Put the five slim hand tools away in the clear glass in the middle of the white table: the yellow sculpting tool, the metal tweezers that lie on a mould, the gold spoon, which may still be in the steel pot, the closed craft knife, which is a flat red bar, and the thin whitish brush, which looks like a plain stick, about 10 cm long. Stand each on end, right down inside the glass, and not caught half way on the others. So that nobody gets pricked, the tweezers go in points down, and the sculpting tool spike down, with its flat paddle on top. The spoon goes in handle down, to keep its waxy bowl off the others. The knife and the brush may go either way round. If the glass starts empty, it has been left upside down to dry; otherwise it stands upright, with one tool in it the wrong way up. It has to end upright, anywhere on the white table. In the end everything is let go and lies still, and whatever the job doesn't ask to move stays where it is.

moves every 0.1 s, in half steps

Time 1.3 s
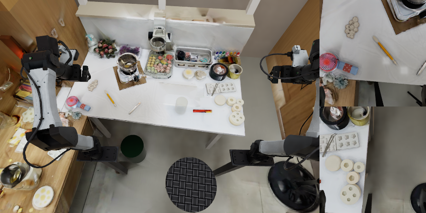C563 R627657363502585552600501495098 L407661372502590544600500496098

R478510500498498500494
R457520500494494499494
R433528499492492498500
R423526497494492499500
R423526497496494497500
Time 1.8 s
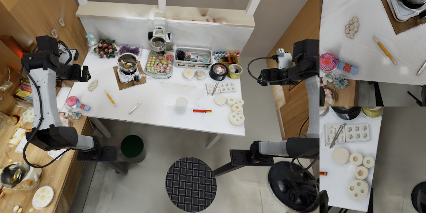C563 R616663363498589546600501503093 L407661372502590544600500496098

R446516496
R447516498498502498500
R443516499498500498500
R427522500496496497500
R443522501
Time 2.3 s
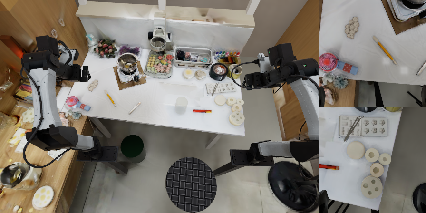C563 R602668362496590543599500511093 L407661372502590544600500496098

R444526503494500499500
R442530505492500498500
R426534504491496496500
R440530503493498497500
R442530503493500497500
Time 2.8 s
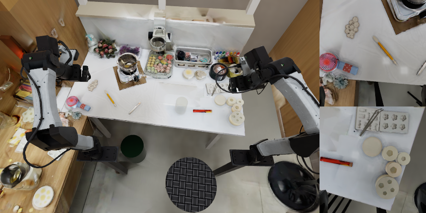C563 R588674362495593537599499516093 L407661372502590544600500496098

R440530503494500497500
R426534502493496497500
R440528503494498499500
R440526505494498499500
R436524504494498499500
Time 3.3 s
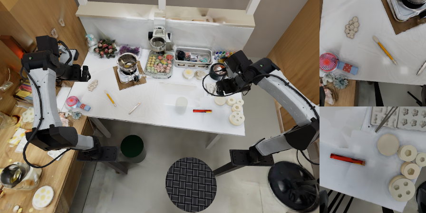C563 R576681362495595531598499521093 L407661372502590544600500496098

R422526503494494497500
R434518505
R435514508498496500500
R433514507498496500500
R421518507496494499500
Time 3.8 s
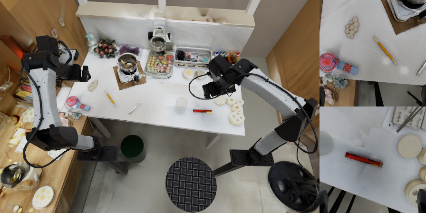C563 R563686362495597526596498527093 L407661372502590544600500496098

R434518503496494499500
R434520503494494499500
R430518503494494501500
R416522500492492500500
R432522495490492500500
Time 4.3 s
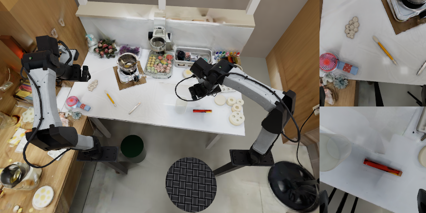C563 R549692363495597522595498532093 L407661372502590544600500496098

R434524491490492498500
R438520492490494498500
R436518492490494498500
R445520489488494498500
R458518486488494498500
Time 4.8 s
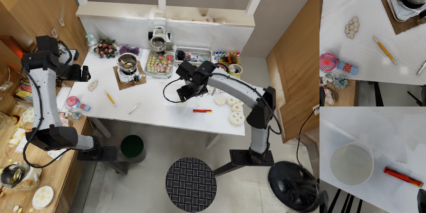C563 R534697364493598518592500538093 L407661372502590544600500496098

R478510486491496496500
R482506486493498497500
R482506486493498497500
R480508488493498497500
R480512488493496497500
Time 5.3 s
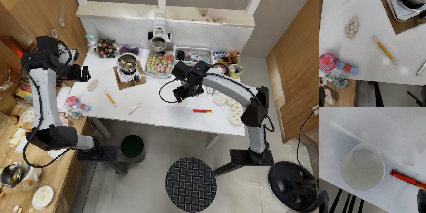C563 R530699364493598516592500540093 L407661372502590544600500496098

R482512486493496497500
R482510486493496497500
R482508486493496497500
R486506487493498497500
R494506487494498497500
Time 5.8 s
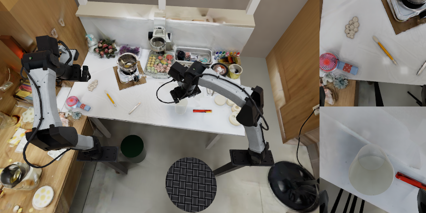C563 R527700364493599515591500541093 L407661372502590544600500496098

R498504487494500497500
R500504488494500497500
R500504488494500497500
R500504488494500497500
R500504490
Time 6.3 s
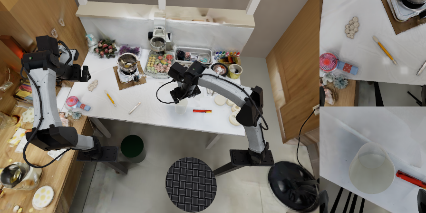C563 R527700364493599514591500541093 L407661372502590544600500496098

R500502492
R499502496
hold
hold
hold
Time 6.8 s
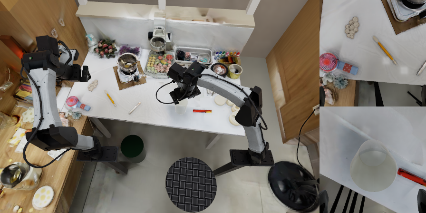C563 R527701363494599512591500541093 L407661372502590544600500496098

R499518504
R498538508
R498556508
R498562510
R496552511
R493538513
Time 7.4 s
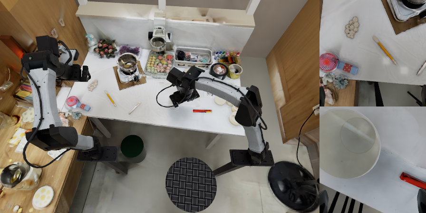C563 R527709362496599511591499541093 L407661372502590544600500496098

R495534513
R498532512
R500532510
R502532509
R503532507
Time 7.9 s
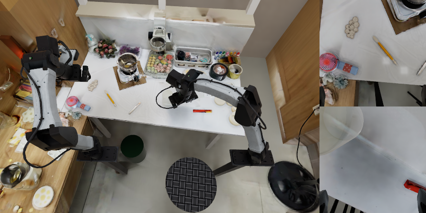C563 R526713363494599512591500541093 L407661372502590544600500496098

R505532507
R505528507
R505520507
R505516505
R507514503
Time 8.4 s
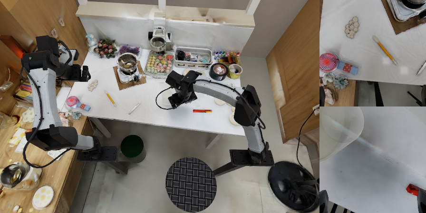C563 R525715364494599512591500541093 L407661372502590544600500496098

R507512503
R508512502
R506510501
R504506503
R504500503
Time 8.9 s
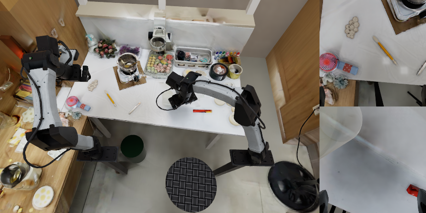C563 R526717363495599512591500541093 L407661372502590544600500496098

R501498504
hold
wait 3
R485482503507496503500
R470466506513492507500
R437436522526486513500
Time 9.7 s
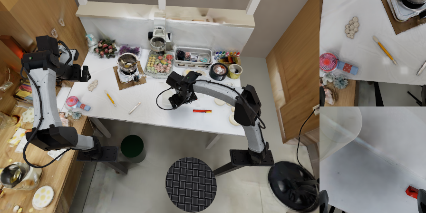C563 R525716365493599513591500542093 L407661372502590544600500496098

R409406539537482521500
R406410543537480519500
R423434540532484512500
R460470529520490504500
R484494517513496498500
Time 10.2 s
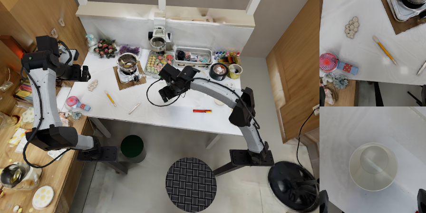C563 R510702371480594528586503551093 L407661372502590544600500496098

R497500506507498497500
R497496506507500497500
R495496503
R495496503
R493496503
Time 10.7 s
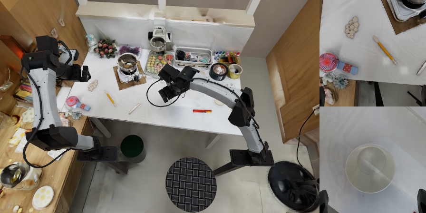C563 R511703372481594530586501552093 L407661372502590544600500496098

R494494501
R494494501
R498496500
hold
hold
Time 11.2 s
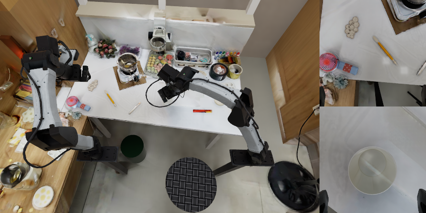C563 R510702372481593531585500552093 L407661372502590544600500496098

hold
R497518506
R492534511
R489550516
R488556518
R493556517
R495544517
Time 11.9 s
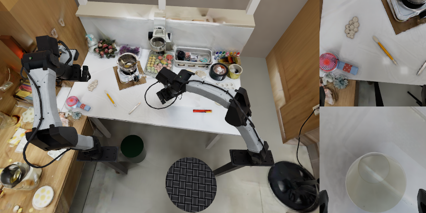C563 R508710374482593531585500552093 L407661372502590544600500496098

R495534515
R495528515
R498530512
R500532510
R500534510
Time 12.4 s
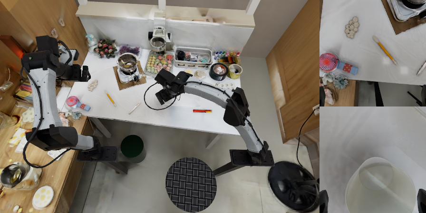C563 R506713375481593532585500553093 L407661372502590544600500496098

R502532513
R502526511
R504520509
R507516507
R507514507
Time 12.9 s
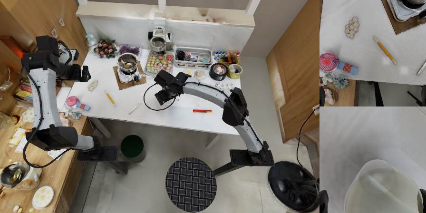C563 R505715375481593532585500553093 L407661372502590544600500496098

R509514508
R507512505
R504508503
hold
R496500497
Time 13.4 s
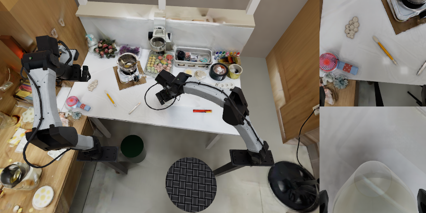C563 R507717377481593532585499552093 L407661372502590544600500496098

R497500495
R499500496
hold
R498500498500498502465 L500500500500500500493
R500500498500500502465 L500500500500500500493
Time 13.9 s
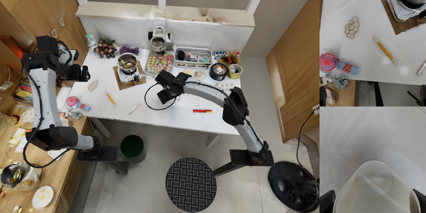C563 R507717376481593531585500552072 L407661372502590544600500496094

R500498498500500500481
R500496498500500502492
R500496500500500502492
R500496500500500502492
R500496498
hold
R498468498498500508490 L506502501505502497500
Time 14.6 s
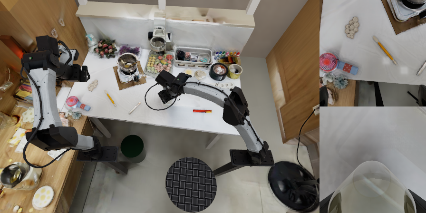C563 R507717377481593531585500552066 L407661372502590544600500496092

R498442500497498514490 L511502504507504493500
R499424504496498530490 L529504508519510485500
R498406510496498544490 L546500513533514478500
R497398518497496556490 L560498516542518472500
R484388530502496565490 L564488525549520467500
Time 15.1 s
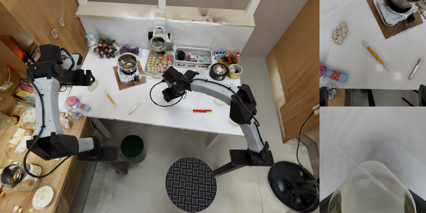C563 R511715376469592523585516551066 L413665371513584553599491490092

R472384537506496573490 L567484533552522463500
R464380540508496575490 L570482538554522464500
R460378537509494577490 L570480538554522462500
R460372537509494579490 L570476536556522462500
R462368537509494581490 L570470536558524462500
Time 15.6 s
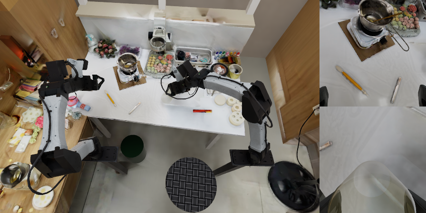C563 R512709381441579519576545547066 L423669375534563569594475476092

R462362537511494582490 L573466535558526462500
R464356538511494582490 L573462533560526463500
R465352534512494584490 L572458530560524463500
R467348532512494584490 L570456528562524463500
R469358524516494566490 L549446522550518473500
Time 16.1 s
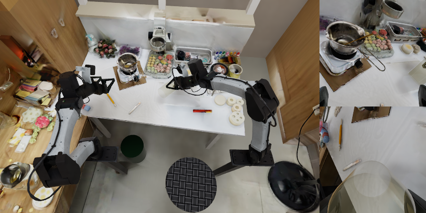C563 R511704386418555517557572541066 L435673379553535577584464458092

R471352525518492567490 L547442519552518473500
R475348526519492571490 L551442518554518472500
R481352525516492576490 L564462515555524468500
R489358526514494576490 L577470515545528468500
R490362529514494574490 L584458516541532469500
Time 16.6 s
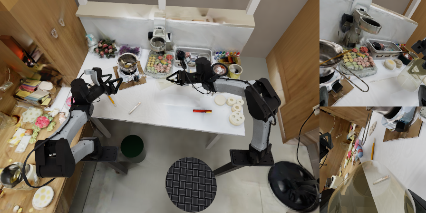C563 R510692391405525518531587539066 L447675383566511574571460443092

R488382522517494560490 L568444509537526477500
R491400517514492554490 L568446505530528479500
R495408513512494553490 L573460504522532482500
R497412514512494551490 L580476505513536484500
R503416515513498547490 L584476508511538486500
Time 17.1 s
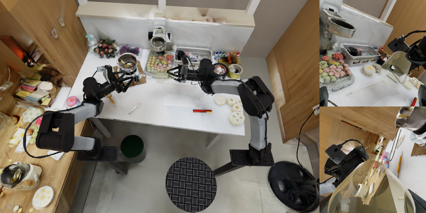C563 R508685394401500517506593537066 L461676386579500561555456429092

R504416513514498543490 L586468509513538484500
R504414511514500541490 L582468508515536485500
R504418509516500534490 L576474507511534484500
R505422507517500526490 L562476504511530486500
R505426507521502520490 L553474500511526488500
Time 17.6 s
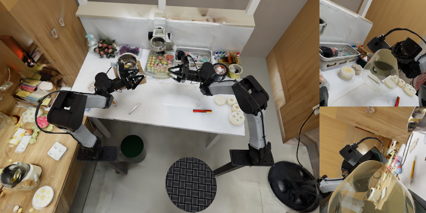C563 R509682395402488516494594534066 L476677389589493544536452420092

R502430509521502518490 L545474499510522490500
R502434509519502516490 L537478497510518492500
R502436509519504516490 L531482498508516491500
R502444509518504514490 L523484498507512493500
R503462505513504509490 L521486498507510495500
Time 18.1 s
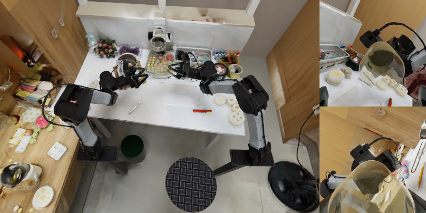C563 R509675395403482514489591541066 L481676390593489536527451417092

R501480504507504505490 L521484498507510495500
R501494504 L524486501507512495500
R501498504 L524492503505512495500
R499500504 L520492500505510497500
L515490497505508497500
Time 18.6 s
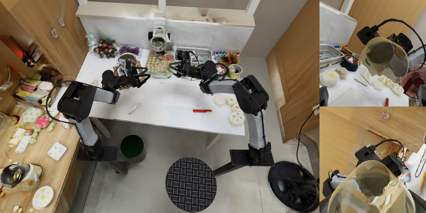C563 R509674395403479515488589543066 L484676390594488532522451416092

L511486496505506497500
L509488498505504497500
L507490497507504497500
L506490499507504497500
L506492499504504499500
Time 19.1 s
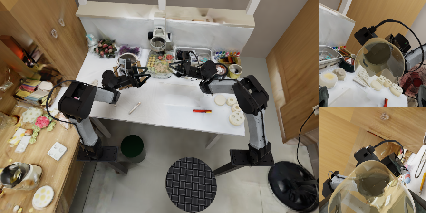C563 R509673396403479516488589543066 L485675390594487531521452415092

L506492499
L505494497
L502496498
hold
hold
